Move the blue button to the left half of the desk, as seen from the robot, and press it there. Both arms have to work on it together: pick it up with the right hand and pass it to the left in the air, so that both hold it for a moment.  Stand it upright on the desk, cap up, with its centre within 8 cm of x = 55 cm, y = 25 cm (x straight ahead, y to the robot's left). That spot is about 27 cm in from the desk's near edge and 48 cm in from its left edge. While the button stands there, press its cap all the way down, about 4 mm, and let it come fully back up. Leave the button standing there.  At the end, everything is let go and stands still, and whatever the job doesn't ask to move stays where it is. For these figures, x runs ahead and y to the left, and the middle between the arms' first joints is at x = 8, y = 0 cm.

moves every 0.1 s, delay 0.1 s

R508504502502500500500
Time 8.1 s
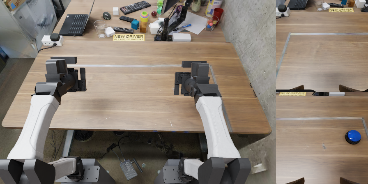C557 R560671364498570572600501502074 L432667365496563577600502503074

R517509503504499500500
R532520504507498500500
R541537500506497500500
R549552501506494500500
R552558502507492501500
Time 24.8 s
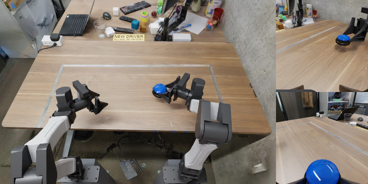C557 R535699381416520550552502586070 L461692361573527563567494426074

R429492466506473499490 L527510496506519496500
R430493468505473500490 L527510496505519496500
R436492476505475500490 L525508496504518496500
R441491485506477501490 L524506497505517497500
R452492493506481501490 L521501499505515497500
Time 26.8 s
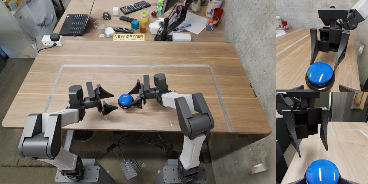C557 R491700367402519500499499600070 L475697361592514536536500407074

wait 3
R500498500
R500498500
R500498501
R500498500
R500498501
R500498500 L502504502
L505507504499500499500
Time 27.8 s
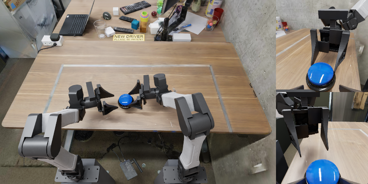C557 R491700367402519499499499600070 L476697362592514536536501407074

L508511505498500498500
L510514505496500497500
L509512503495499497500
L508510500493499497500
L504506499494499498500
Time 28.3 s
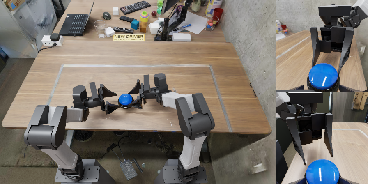C557 R491699367402519500499498600070 L479700365593510535535503406074

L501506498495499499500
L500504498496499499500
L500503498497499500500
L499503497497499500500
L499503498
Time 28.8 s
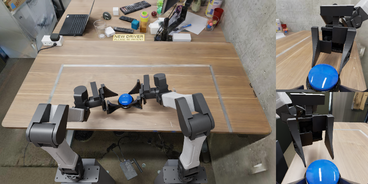C557 R491699367402519500499498600070 L480700365593510535535500406074

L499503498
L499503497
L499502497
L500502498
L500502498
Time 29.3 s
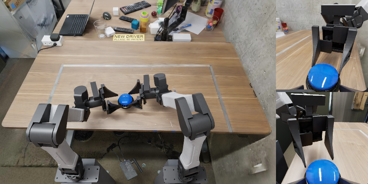C557 R491699367402519500499498600070 L480701365593510535536499407074

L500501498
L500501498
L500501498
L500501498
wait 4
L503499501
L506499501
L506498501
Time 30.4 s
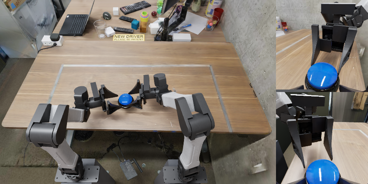C557 R491699367402519500499498600070 L480701364593511535536498407074

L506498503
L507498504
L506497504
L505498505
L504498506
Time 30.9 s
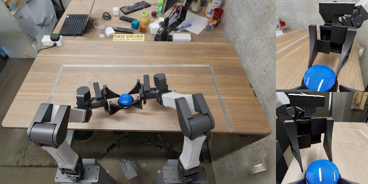C557 R491699367402519500499498600070 L483701364593511535535497406074

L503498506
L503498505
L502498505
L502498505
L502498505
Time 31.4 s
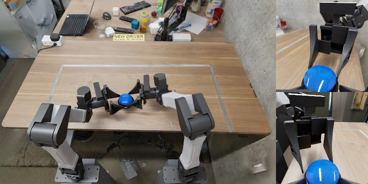C557 R491699367402519500499498600069 L483701364593512536536497407074

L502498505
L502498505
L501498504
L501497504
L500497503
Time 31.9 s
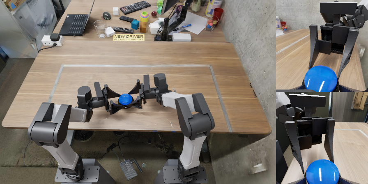C557 R491699367402519500499498600070 L484701365593511535536497407074

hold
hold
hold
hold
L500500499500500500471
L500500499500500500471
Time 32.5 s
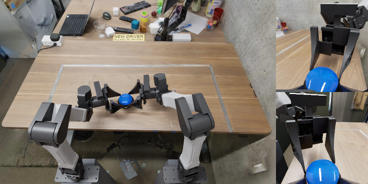C557 R491699367402519500499498600069 L484701366593511535536498407071

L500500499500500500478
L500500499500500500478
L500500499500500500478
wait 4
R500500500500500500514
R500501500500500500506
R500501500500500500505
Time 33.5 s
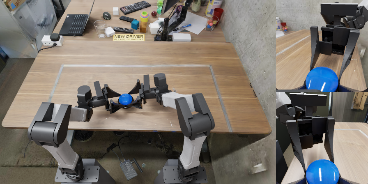C557 R491699367402519500500498600071 L484701366593511535536498407068

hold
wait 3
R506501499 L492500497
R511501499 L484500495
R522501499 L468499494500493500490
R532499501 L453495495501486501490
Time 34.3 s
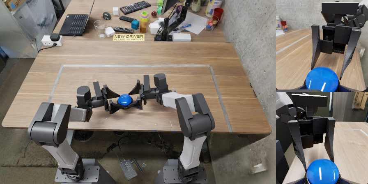C557 R491699366402520499499500600073 L481702365592512537537496407068

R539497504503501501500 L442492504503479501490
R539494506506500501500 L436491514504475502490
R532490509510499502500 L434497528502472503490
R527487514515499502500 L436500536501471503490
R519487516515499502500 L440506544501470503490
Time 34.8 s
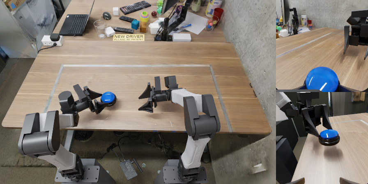C557 R506702362402521498500511599073 L458701369577513563564497423068

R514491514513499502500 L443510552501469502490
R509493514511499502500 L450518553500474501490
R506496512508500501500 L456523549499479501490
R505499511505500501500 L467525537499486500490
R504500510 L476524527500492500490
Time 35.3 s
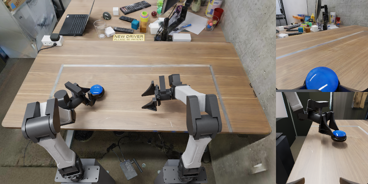C557 R509699364402519498498500600073 L439709385553515583584499446068

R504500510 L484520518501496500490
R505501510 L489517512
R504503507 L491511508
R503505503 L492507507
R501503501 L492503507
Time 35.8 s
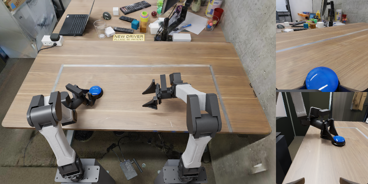C557 R510698366402519499499498600073 L436717389550516585587499450068

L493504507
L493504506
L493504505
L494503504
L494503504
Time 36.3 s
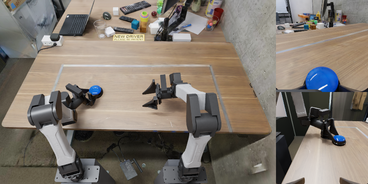C557 R510698366402519499499498600073 L436718390550514586587499450068

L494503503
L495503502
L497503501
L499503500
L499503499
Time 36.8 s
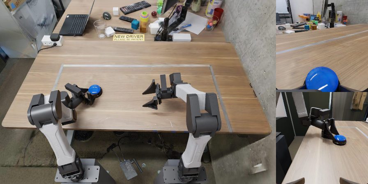C557 R510698366402519499499498600073 L435718391549514586587499450067

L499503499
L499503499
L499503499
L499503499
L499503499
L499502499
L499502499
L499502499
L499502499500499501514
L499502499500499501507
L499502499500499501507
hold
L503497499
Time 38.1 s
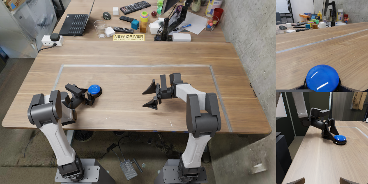C557 R510698366402519499499498600073 L434719391548515586587501451074

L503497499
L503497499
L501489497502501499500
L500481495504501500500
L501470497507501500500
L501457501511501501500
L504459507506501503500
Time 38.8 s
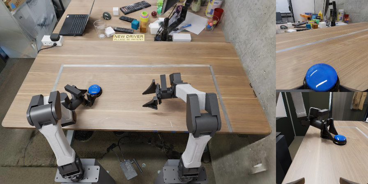C557 R510698366402519499499498600073 L433717390547514587588501452074

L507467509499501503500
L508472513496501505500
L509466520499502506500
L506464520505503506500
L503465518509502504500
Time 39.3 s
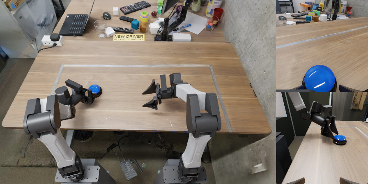C557 R510698366402519499499498600073 L434714390545527585588497454074

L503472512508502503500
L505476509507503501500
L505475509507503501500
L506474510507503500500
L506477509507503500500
